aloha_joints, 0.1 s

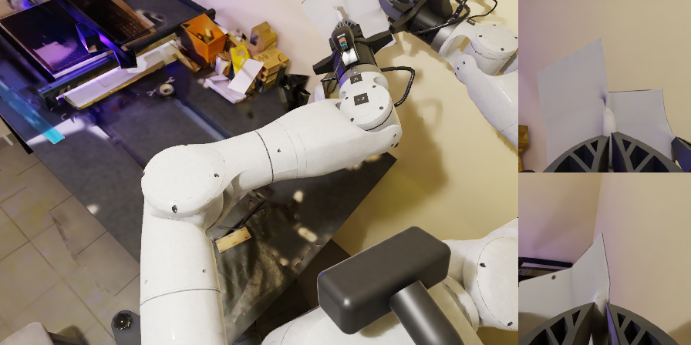R joints 15 2 -8 -91 78 10 16, 565 -453 510, 97 24 -9, 25 -96 15, 9. L joints 3 -105 -7 -79 -104 -30 67, 508 -304 511, 91 -40 -7, -27 -71 65, 9. Camera 68 182 940, 38 -35 -86, -43 -89 17
[0.049, -1.836, -0.118, -1.374, -1.815, -0.522, 1.169, 0.10, 0.259, 0.036, -0.134, -1.587, 1.356, 0.182, 0.285, 0.10]

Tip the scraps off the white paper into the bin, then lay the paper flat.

[0.044, -1.853, 0.000, -1.421, -1.699, -0.578, 1.198, 0.00, 0.213, 0.145, -0.204, -1.655, 1.406, -0.044, 0.273, 0.00]
